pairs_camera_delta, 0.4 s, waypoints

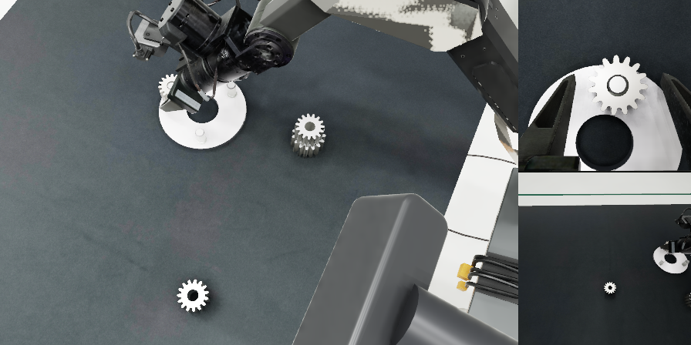R -131 -132 726, -58 9 81, 33 -88 34, 65. Camera 659, 0 -36 -93

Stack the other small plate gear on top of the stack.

position x=+1 y=+1 z=+1 grip=-40
